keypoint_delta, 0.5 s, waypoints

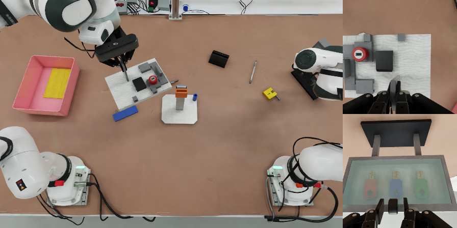R 732 802 558, 74 57 35, -44 2 90, 36. L -173 628 419, 8 98 -15, -89 0 -45, 8. Camera 1036, 0 93 36, 100 0 0

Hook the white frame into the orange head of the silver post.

R347412433492491543489475530 L500500500507500504492500496
